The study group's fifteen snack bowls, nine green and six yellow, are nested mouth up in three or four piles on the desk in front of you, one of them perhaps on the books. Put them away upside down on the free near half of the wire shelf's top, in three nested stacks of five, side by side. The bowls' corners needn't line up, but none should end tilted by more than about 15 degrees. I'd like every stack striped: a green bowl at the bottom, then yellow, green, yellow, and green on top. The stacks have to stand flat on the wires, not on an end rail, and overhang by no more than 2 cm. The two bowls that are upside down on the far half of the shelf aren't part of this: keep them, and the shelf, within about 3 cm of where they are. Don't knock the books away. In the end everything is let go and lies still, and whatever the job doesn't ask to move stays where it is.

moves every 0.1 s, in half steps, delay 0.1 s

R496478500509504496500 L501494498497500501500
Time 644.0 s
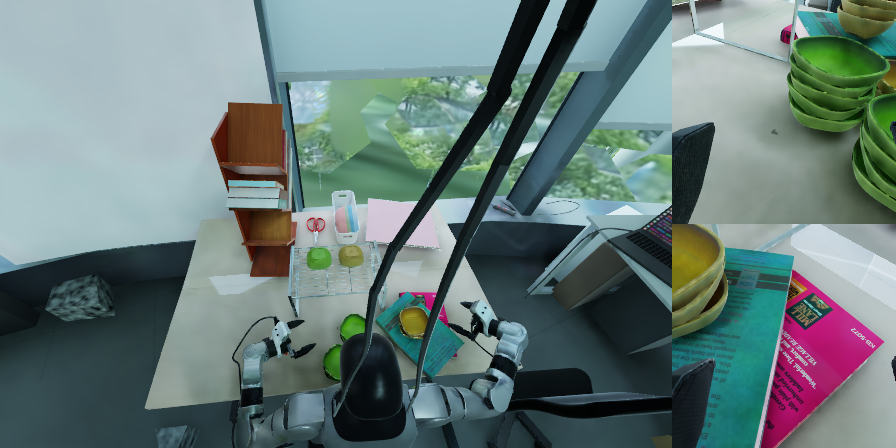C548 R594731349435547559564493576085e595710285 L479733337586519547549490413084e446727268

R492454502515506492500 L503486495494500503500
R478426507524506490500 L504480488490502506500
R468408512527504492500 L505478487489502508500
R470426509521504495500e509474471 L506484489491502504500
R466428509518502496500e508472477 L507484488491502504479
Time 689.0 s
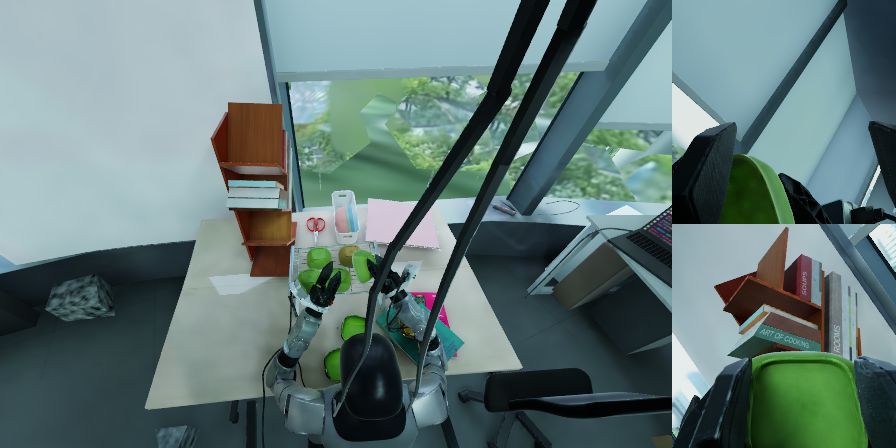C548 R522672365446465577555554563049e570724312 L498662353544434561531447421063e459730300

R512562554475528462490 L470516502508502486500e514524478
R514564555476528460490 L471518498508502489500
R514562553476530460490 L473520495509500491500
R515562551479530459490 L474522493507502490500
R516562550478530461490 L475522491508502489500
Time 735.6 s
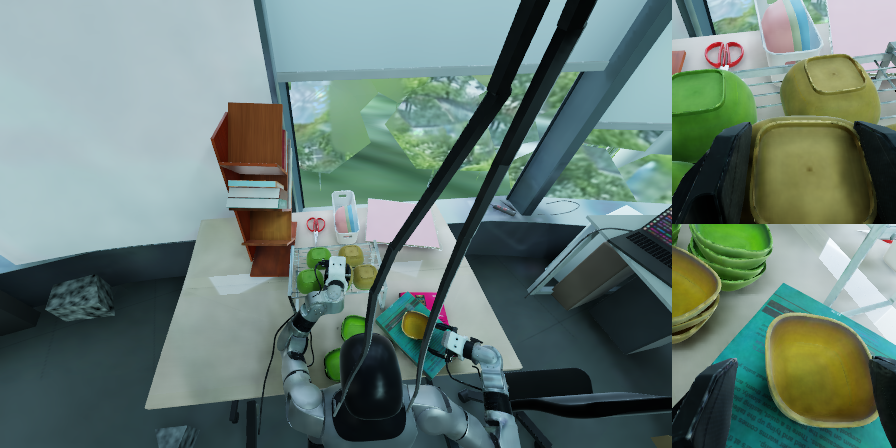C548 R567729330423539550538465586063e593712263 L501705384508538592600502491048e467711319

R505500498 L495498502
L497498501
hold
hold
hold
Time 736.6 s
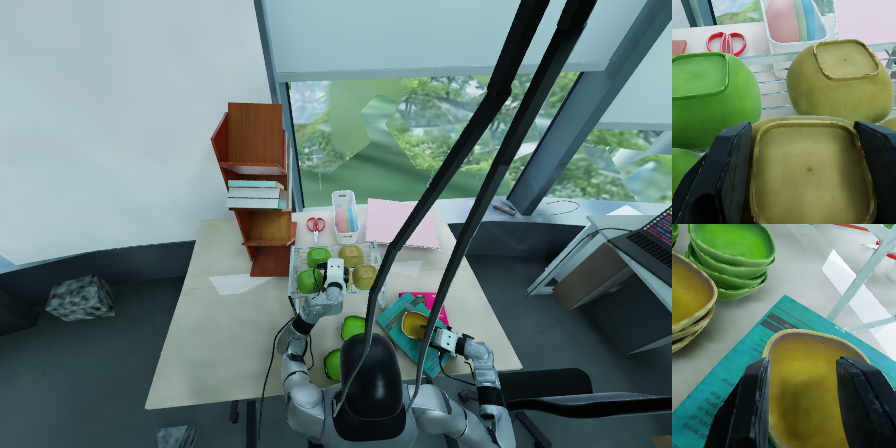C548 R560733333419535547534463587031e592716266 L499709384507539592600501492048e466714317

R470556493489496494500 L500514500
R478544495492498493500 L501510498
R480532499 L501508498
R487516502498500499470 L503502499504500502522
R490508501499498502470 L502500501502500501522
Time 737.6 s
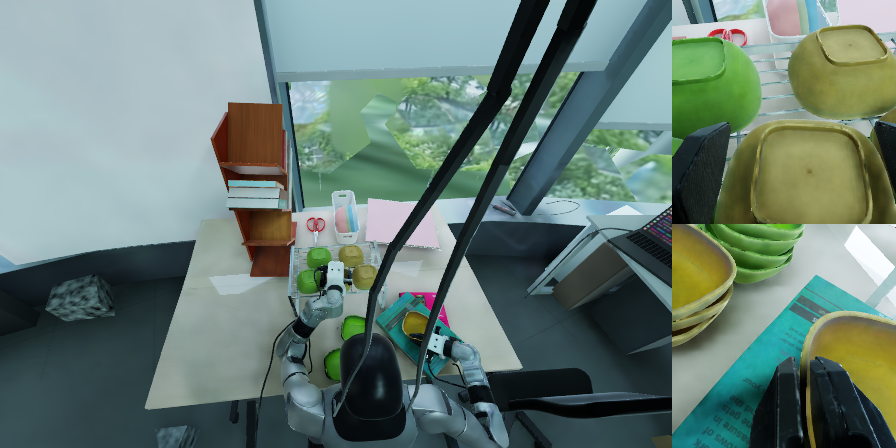C548 R556741333420540544532466588007e591718268 L499712384506538592600501493069e466715317

R496472498 L501478498
R498442499 L500456500
R495428502501500510495 L503452499508504489500
R486432509507502520495 L504462497514506478500
R476440510508504532495 L507462495524508468500
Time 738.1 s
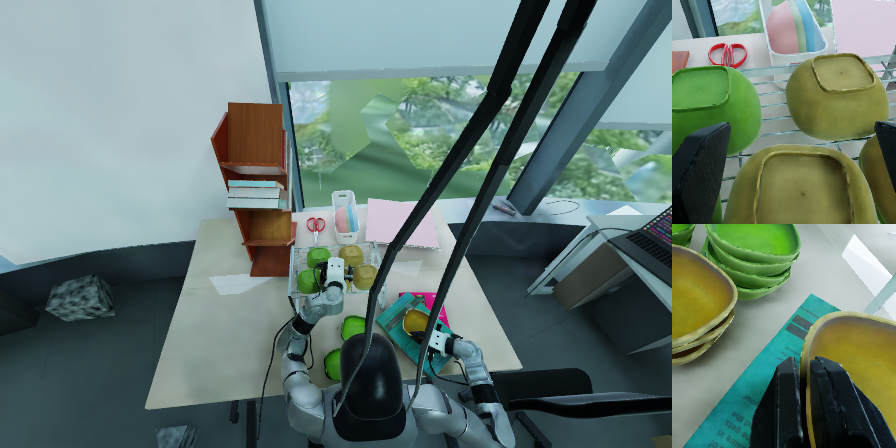C548 R555733333418538543533469589007e592716267 L500706384510534593599497490069e466714317

R468440512509504539495 L507454495529508463500
R457432516511504542495 L509452491532510462500
R449430515509504543495 L512452486532510462500
R442430514507502542495 L515454481532512465500
R442428514505500541495 L514454478531512467500
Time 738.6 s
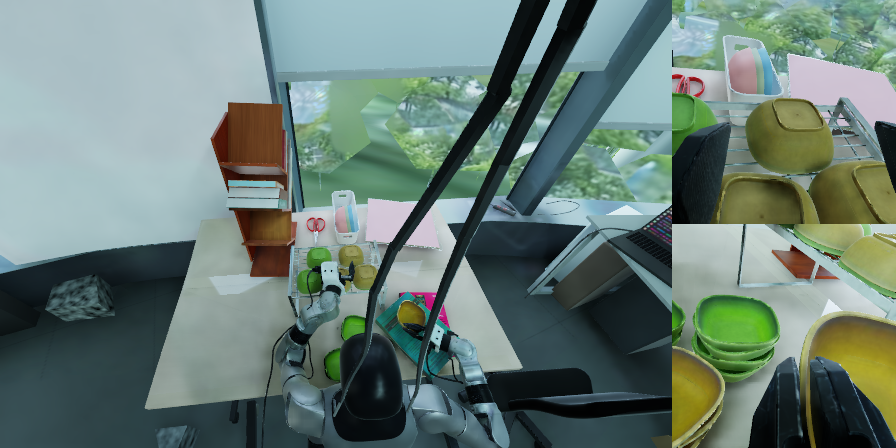C548 R546720336413511547544475586007e591719269 L503697382523510597594473480069e465721313

R459446509504500531495 L507464483521508477500
R459446508503500529495 L506468480520508479500
R456440510502500530495 L506470476520510476500
R457442509503498529495 L506474476519508478500
R458442507500498530495 L504470471520510476500
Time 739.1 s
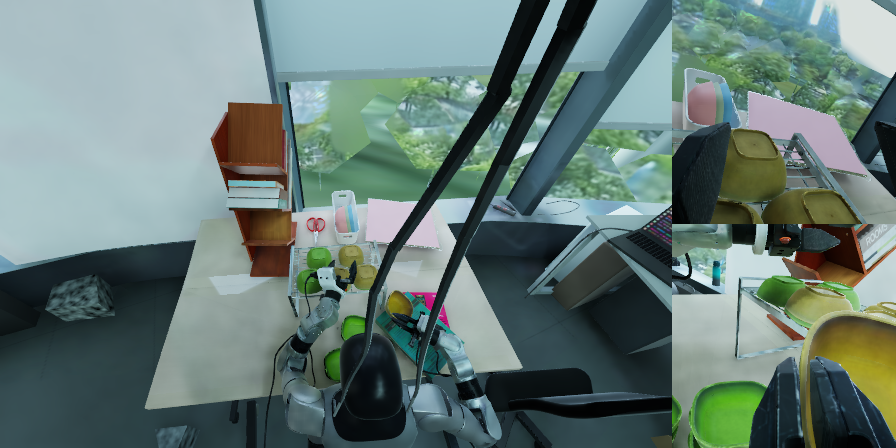C548 R536708338412490547548483586007e589723274 L505690378530490595586460469069e466727309

R455436508499500531495 L502472467520512475500
R458438507501498528495 L501476469519512478500
R459438505500498530495 L500472466520512476500
R460434506497498530495 L500472462520512476500
R462438502498496529495 L499476463519512478500
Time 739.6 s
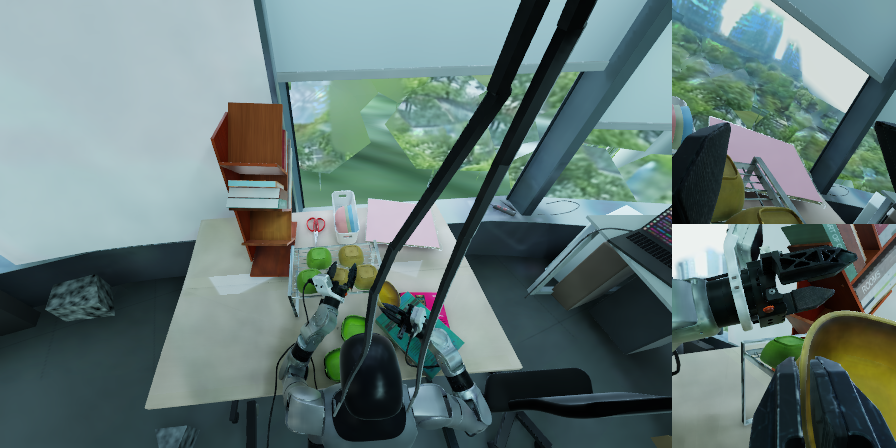C548 R527695340416472547550494586007e587725282 L506685371534472590575451456069e467731304

R464436503496496528495 L497476460519514478500
R463432505495498531495 L496476457520516476500
R467438503495496527495 L497478460517514477500
R470438502494496528495 L496476457517516477500
R470432502493496530495 L492476452518518475500
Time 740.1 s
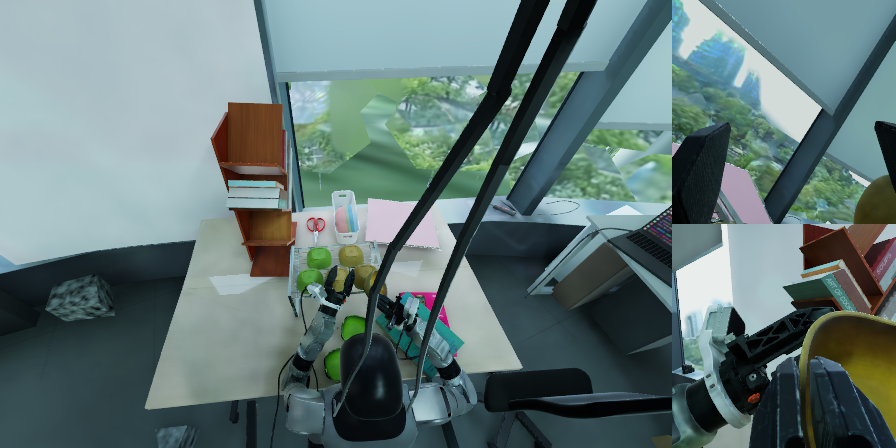C548 R520681342423457546549506587007e582727294 L504680364536455582562447443069e468736298

R475440500495496527495 L493482458514516478500
R475440500492496527495 L491480457514518474500
R476432503490498531495 L492478452516522470500
R480444499493496526495 L493484462512518477500
R484452500491498525495 L492484464512518477500
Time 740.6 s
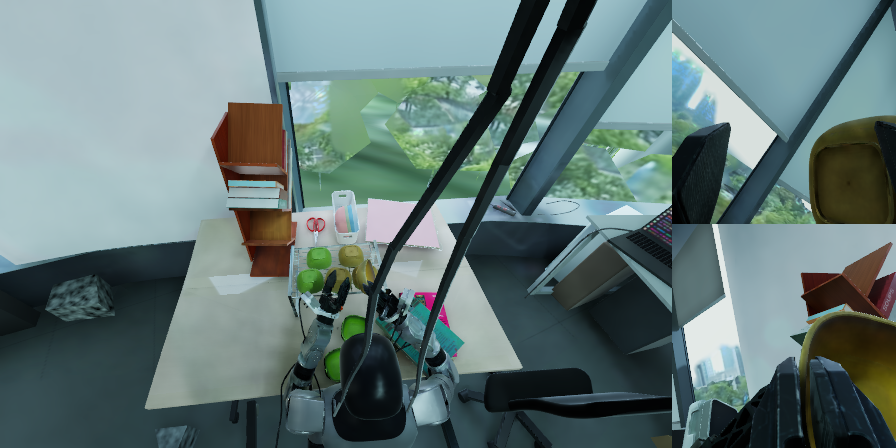C548 R515667342432443547544520588007e574727305 L502675355535439571545444430069e470739293

R487452500490498527495 L494484465512518477500
R486448497492496527495 L492488468511518476500
R489458499491498525495 L495488472510518478500
R491464500492498523495 L496490478509518480500
R493466501493500521495 L499490481508516481500
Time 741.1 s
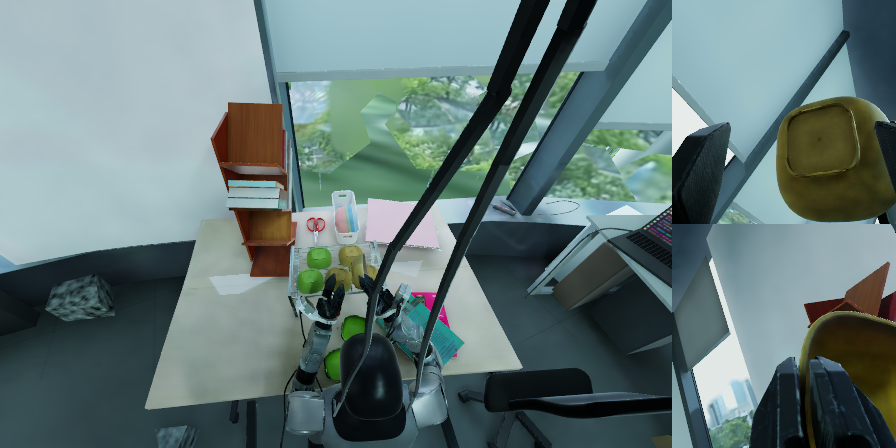C548 R513658342443435550537534586007e565727312 L500671349532427561529446421069e472740290

R495472502496500516495 L499494486506514485500
R497480501496502512495 L502500492501512489500
R496476500494502520495 L503496495505516482500
R492466498490500531495 L502488496508522473500
R493472496494500524495 L505492498505518478500
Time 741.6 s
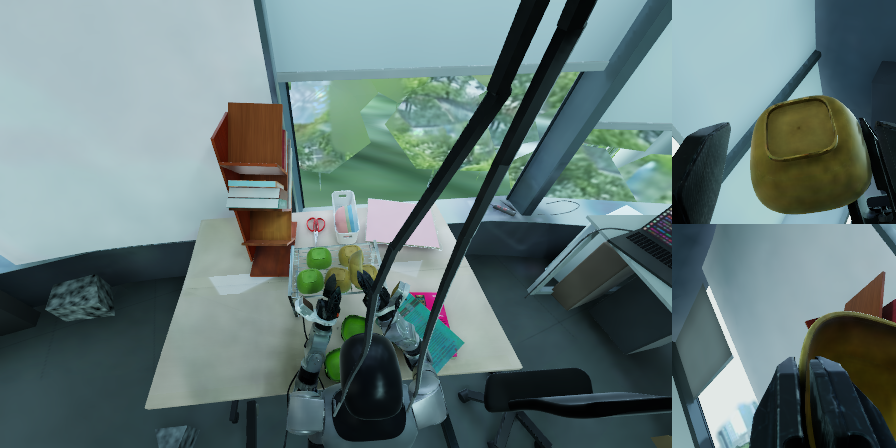C548 R512653342452431554531545584007e558726314 L498667347526419553515449415069e475741291

R496486500497502510495 L507500499501512489500
R498496499 L510506499498506499500
R497494496 L510504499
R497494496 L508504498
R497494496 L508504498
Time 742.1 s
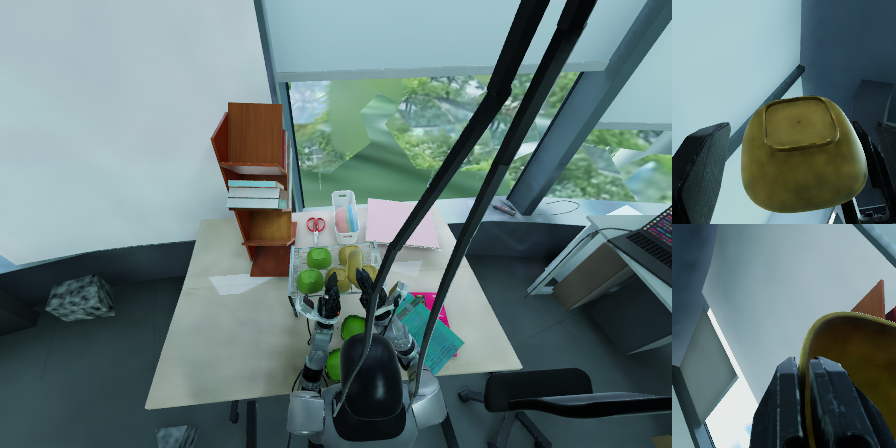C548 R511652342456430556530548583007e553726315 L498667347524418551510449414069e477741291

R497494496 L506504497
R498496499 L504502497
hold
hold
hold
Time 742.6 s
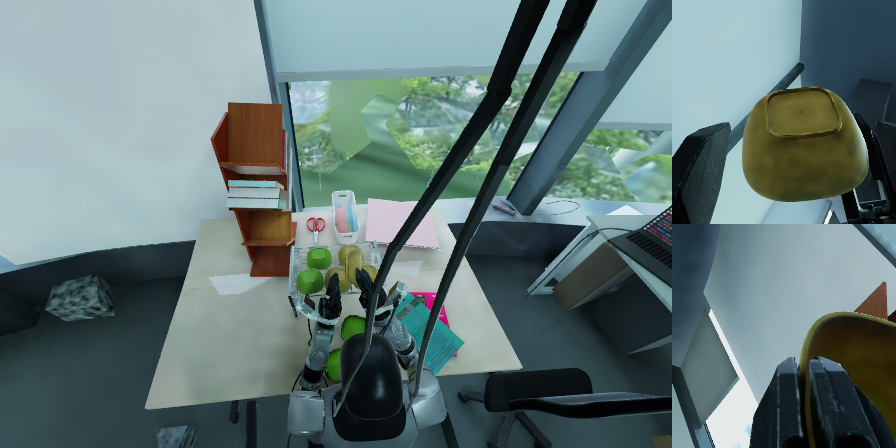C548 R511651342456430556530547583007e553726316 L499667346525418551508449414069e477740293

hold
L509482512496506503500
L517464523493510505500
L519454528489512508500
L516462534486510509500
L512466532487510507500
L511470531488508505500
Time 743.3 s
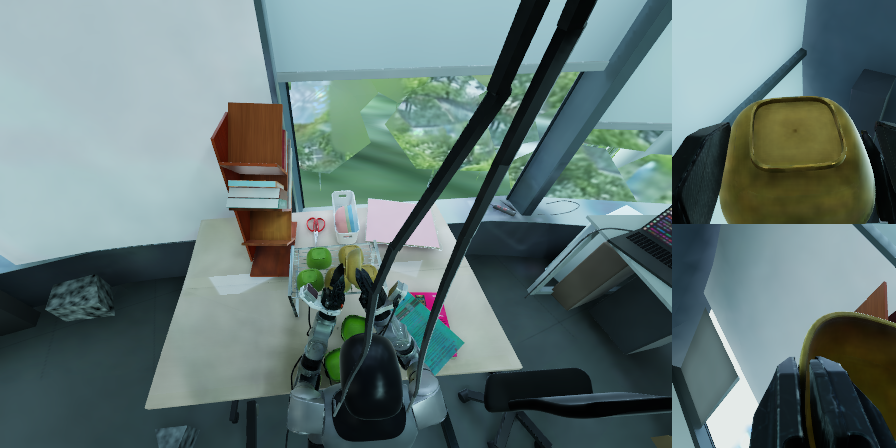C548 R511651342456430556530547583007e553726316 L504658351533422553503445417069e476735301

L508476527489506503500
L507482522492504502500
L501490514495502502460
L497496510497500501460
L498496504500500500460
